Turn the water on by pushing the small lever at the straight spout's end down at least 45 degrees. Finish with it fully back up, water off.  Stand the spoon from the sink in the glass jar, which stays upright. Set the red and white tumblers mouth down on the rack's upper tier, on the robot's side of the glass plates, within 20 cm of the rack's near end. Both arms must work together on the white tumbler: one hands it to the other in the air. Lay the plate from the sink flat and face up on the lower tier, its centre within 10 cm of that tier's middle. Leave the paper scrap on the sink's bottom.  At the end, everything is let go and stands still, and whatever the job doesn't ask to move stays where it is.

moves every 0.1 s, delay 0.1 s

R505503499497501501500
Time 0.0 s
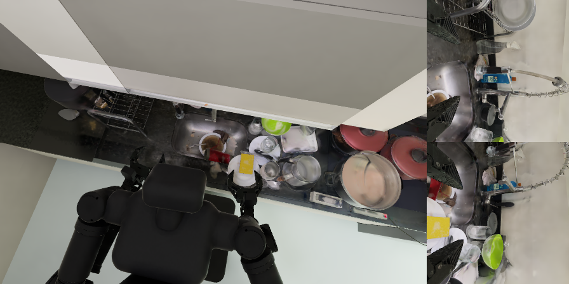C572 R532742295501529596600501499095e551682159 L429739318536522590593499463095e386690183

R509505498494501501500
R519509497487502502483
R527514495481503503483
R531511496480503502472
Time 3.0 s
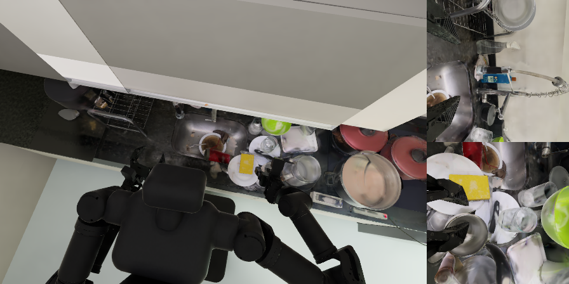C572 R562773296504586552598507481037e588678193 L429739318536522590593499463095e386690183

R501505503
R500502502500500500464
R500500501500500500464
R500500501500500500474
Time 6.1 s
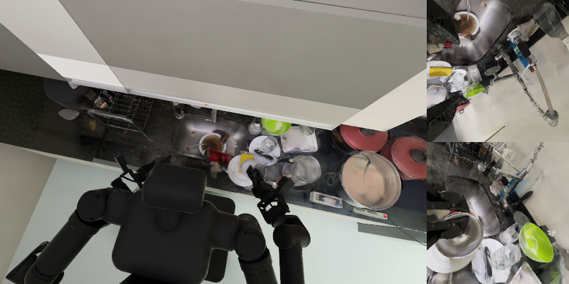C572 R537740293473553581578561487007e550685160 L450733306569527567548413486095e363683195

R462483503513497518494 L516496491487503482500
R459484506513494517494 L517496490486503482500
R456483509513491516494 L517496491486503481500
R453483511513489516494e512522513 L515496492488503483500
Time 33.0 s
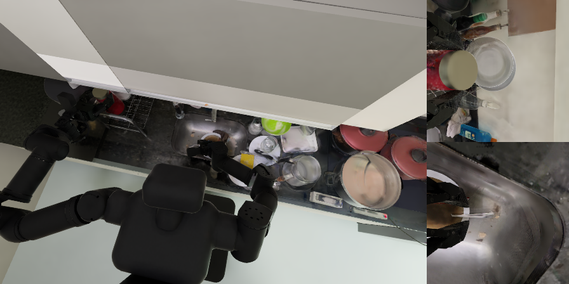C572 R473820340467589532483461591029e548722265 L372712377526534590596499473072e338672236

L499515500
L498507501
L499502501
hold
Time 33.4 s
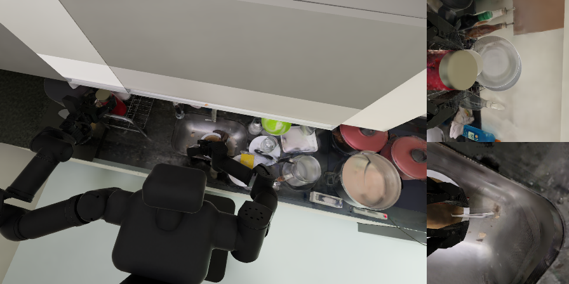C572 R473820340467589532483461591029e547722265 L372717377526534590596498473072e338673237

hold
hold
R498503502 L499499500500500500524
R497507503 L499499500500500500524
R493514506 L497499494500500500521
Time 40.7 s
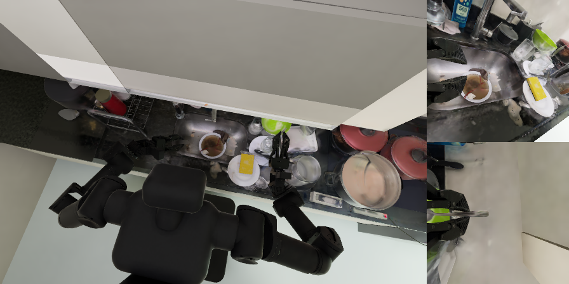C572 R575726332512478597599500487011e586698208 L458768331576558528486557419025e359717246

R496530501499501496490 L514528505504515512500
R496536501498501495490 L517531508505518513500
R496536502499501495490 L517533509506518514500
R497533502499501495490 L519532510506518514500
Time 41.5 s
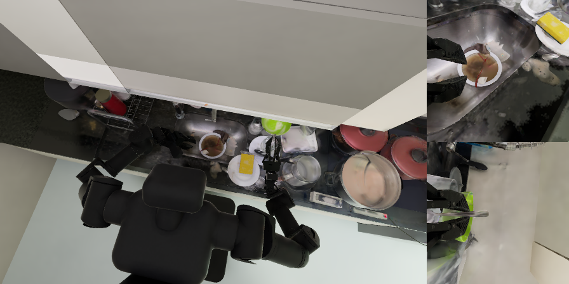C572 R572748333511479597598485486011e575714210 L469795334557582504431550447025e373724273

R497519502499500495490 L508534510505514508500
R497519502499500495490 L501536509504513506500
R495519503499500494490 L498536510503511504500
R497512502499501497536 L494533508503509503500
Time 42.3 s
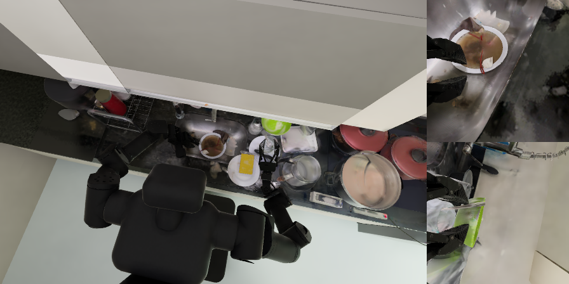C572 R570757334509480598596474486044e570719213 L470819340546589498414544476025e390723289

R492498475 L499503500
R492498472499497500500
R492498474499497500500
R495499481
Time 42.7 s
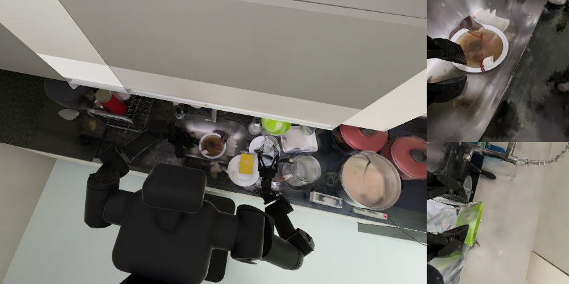C572 R567755324505480598596474490046e572716207 L470820341546589498413544477025e391723290

R496500488499498500500
R498501494
R500502497
R500502498
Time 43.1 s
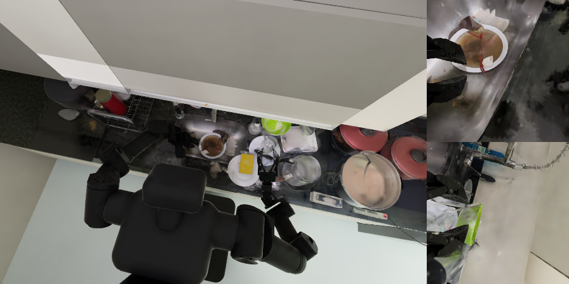C572 R566755321504480598596474491046e573714205 L470820340546589498413544477025e391723290

R500502498
R499502499
R499502499
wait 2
L502504500
L505507500
L509512500
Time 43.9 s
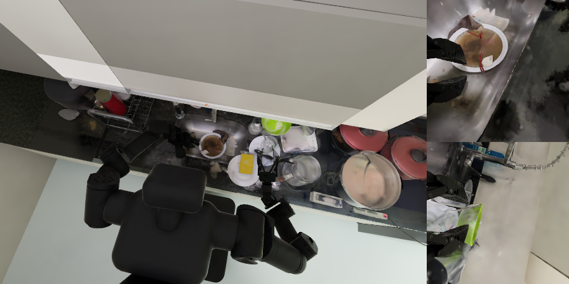C572 R566755321504481598596474491046e573714204 L470821340546589497413544477025e392723290

L510515501
L508514501
L506511502
L505508502
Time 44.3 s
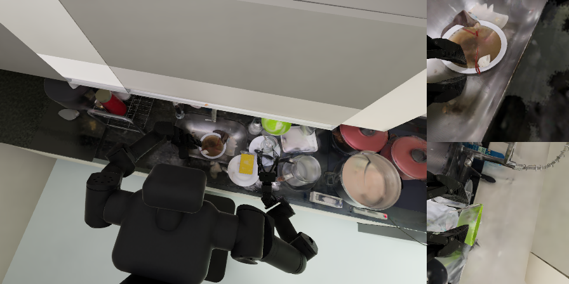C572 R566755321504481598596474491046e573714204 L474827340546589497413544477025e397724292

L504507501
L502505501
L502505501
L503505502
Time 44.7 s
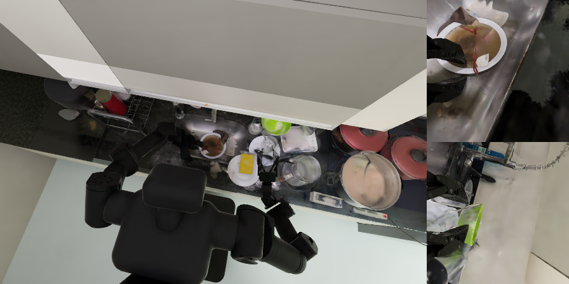C572 R566755321504481598596474491046e573714204 L475830340546589497413544477025e401724293

L503505501
L501503501500500501489
L498502501500500501489
L498500501500500500478
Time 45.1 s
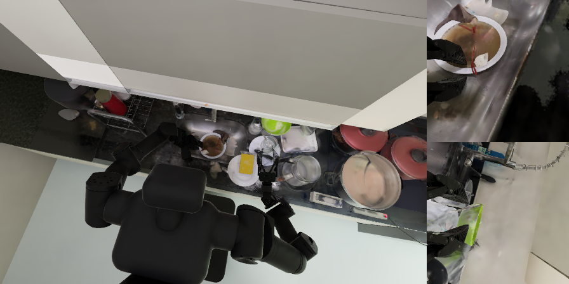C572 R566755321504481598596474491046e573714204 L476832340545589497413544477020e403724293

L499500501500500500482
L498500501500500500485
L498500502501500500485
L498500501501500501485
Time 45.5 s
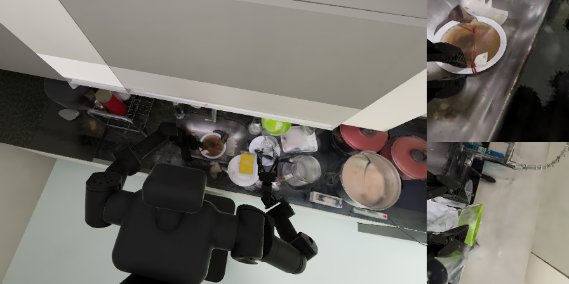C572 R566755321504481598596474491046e573714204 L476832340546589497413544477015e403724294

L498501501
hold
hold
hold
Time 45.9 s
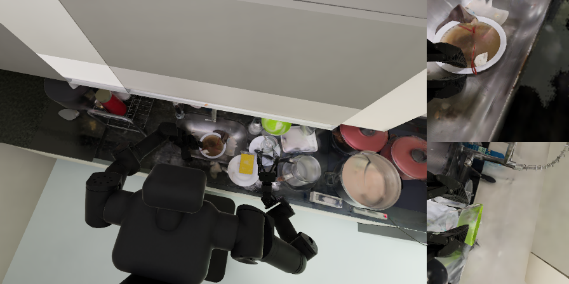C572 R566755321504481598596474491046e573714204 L476831340546589498413544477015e403724293

hold
L500497500
L501493499
L503485498
L506478497
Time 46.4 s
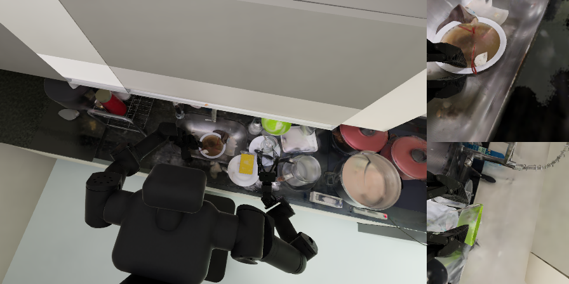C572 R566755321504481598596474491046e573714204 L476830340544590498412542477014e401724293

L509473498500500499487
L510471498500500499489
L510469498501502501491
L509469498502503504492
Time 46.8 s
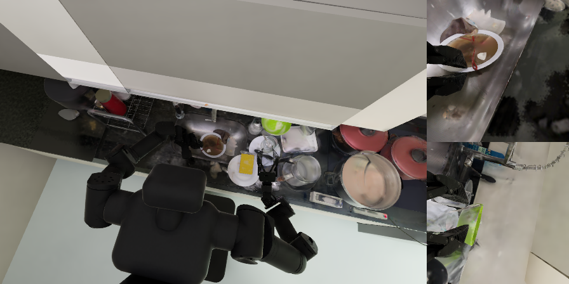C572 R566755321504481598596474491046e573714204 L477819338541591497411540478007e396725290

L512465498503504507493
L513463498504505509494
L516461499505507510494
L517460500505508511495
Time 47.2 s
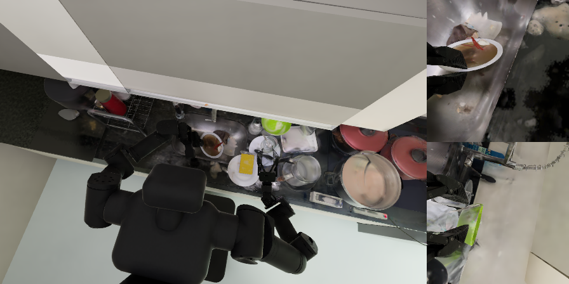C572 R566755321504481598596474491046e573714204 L478808337527596499405527484006e396725290

L517463500505507510495
L515467500504506509496
L512477500503505506496
L511483501502503503497
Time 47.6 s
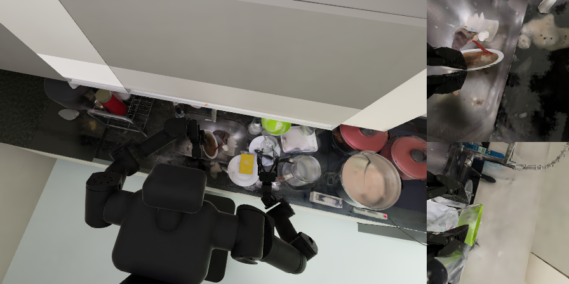C572 R566755321504481598596474491046e573714204 L482795337510599503401510494004e403724294

L506491501
L507494501e499495506
L506496500e497496505
L503496502
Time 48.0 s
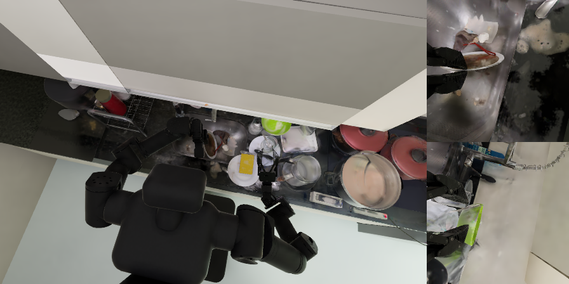C572 R566755321504481598596474491046e573714204 L483794336508600503400508495004e404723295

L504496501
L504496501
L503497501
L502498500
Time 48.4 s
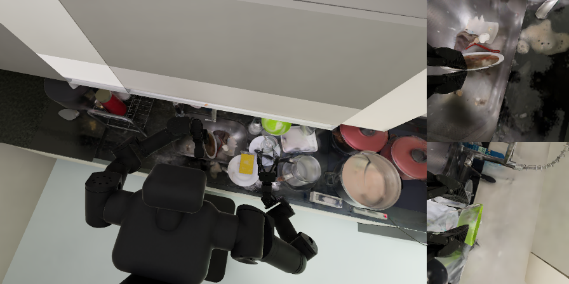C572 R566755321504481598596474491046e573714204 L483793337508600503400509495004e404722296

hold
hold
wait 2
L497498500500500496497
L494495499500499493497
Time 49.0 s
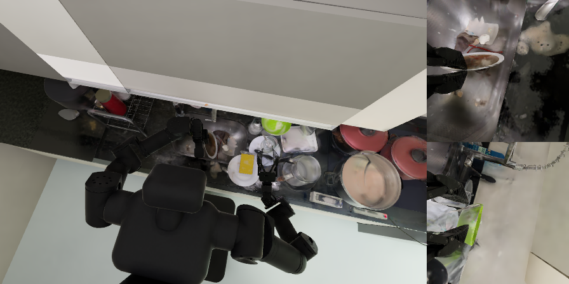C572 R566755321504481598596474491046e573714204 L484793337510599503401510496004e402722295

L483492498500497487497
L479488496499496480497
L470487496500495479497
L470487494500495478497
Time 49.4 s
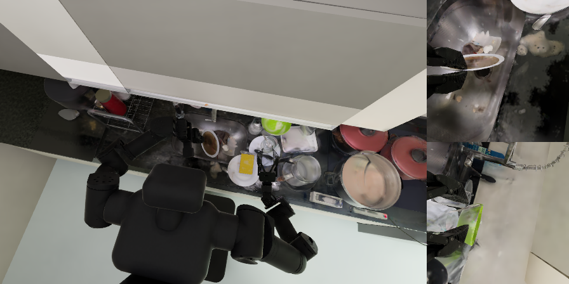C572 R566755321504481598596474491046e573714204 L478787337534594504406534492003e386721289

L469488490501495478497
L467490489502494478497
R497498501499499503500 L466492484502494479497
R493496502498498506500 L464494482503493480497
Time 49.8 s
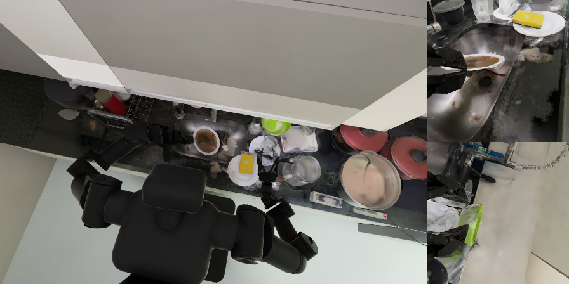C572 R566755321504481598596475492046e573713204 L468780334564576511425565487003e364715275

R482492504496495513500 L463495481503493481497
R475489506494493518500 L461498479502493482497
R469487506493491520494 L458499477502492485497
R468486507493491521494 L455500474502491489497
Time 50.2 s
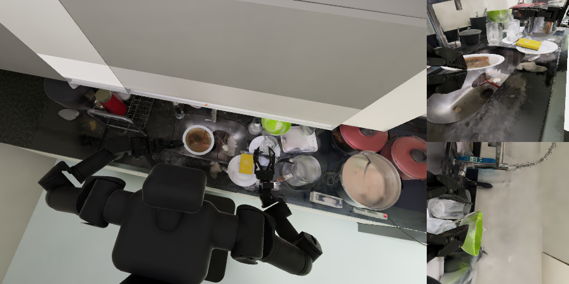C572 R559752324500489599600496499045e577709204 L454775329583552523450586486003e349702262

R467486507493492522492 L452501470501491493497
R466486507493492522495 L450502466499491496497
R465485508494493521494 L451504466498492498497
R479489505497496512500 L469506472497496500497e493478486
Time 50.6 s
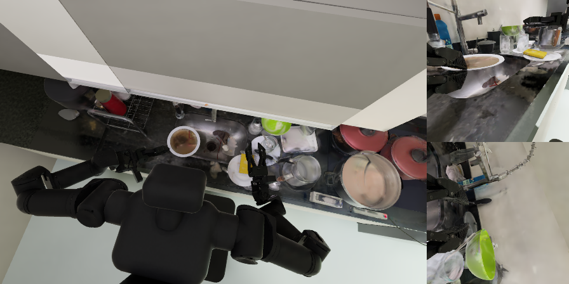C572 R545748326492499600595529508038e582704205 L435772321584540537463592484003e340684254

R479490505497496513500 L465505472498494500497e497490461
R472491507494496519500 L453498474500490499497
R463486508494496521500 L444501471499487499497
R462487509494497521500e492511498 L441501474500486499497
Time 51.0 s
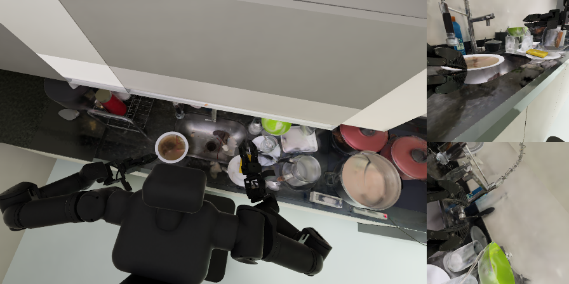C572 R535745329486504599585552510035e582703206 L419772311580538546467592480003e338677240

R461488509494498522500e487516497 L441501475500485500497
R461488508494500523500 L441502478499483500497
R460488508494500522500 L441503480499481500497
R460488509494499522500 L441502484500479501497
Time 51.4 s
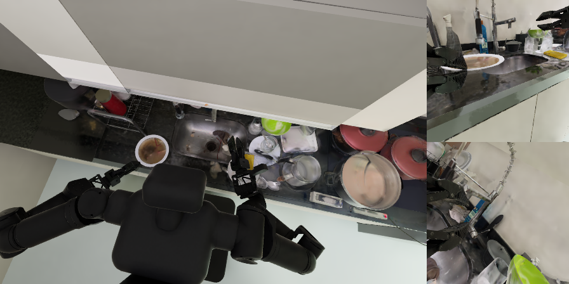C572 R519742332482510598564576504035e577709205 L396771302569536563475593474003e342672223

R460488509494499522495 L441502488500478501497
R460488509494499522495 L444501495499478500497
R460487509494499523500 L446501500499477500497
R465488509494500520500 L453500511500478501497
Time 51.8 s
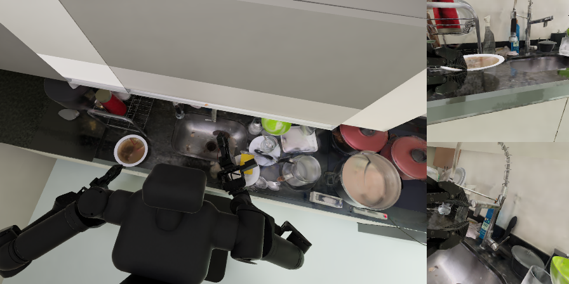C572 R501739335476514596533594494031e568719207 L370771300542537583486593466003e347671210

R469489508495500517500 L460500519500478501497
R478491506498499512500 L482497530501485500497
R486494504499499507500e486508499 L499497535501491500497
R495497502499500503500e491505497 L506497529502496500497
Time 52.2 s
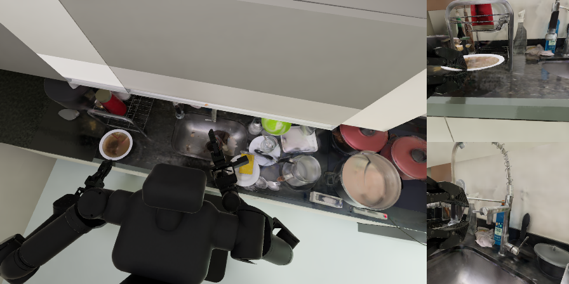C572 R491736337473515595517598490030e562724209 L360772309522538590493592462003e351673206

L506498518502498500497
L503501507
L502499503
hold
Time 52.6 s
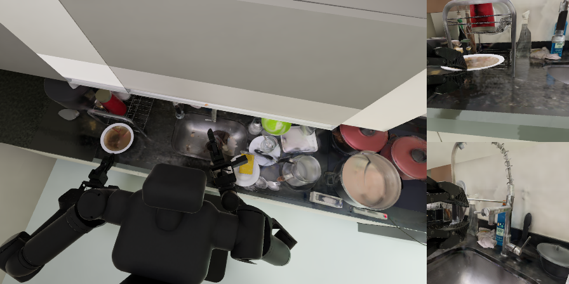C572 R491736337473515595515598489030e560725208 L361771315519537591494593464003e351677207

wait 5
L501500506
L502500512
L506499527
L509500538
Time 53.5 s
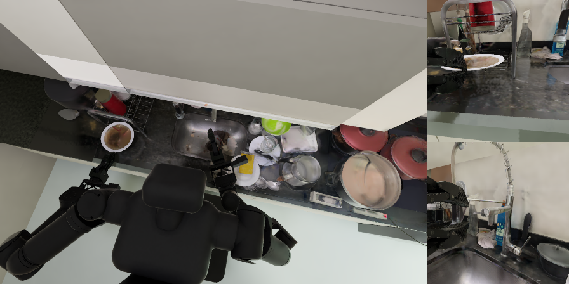C572 R491736337473515595515598489030e560725208 L362772320518538591494593463003e350679209

L511498545500500499497
L511498547
L512497548
L512497548501501500497
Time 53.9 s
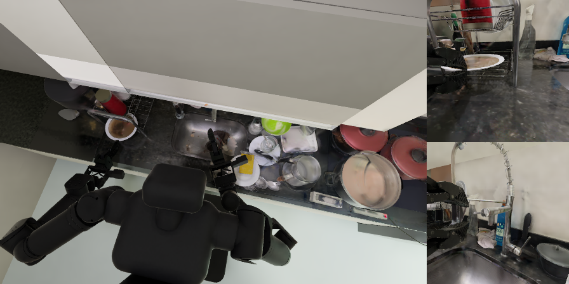C572 R491736337473515595515598489030e560725208 L366772339519538591495592462003e347686218

L509500546500501501497
L509500545
R498500503 L509502543499500500497
R497500506 L509503543
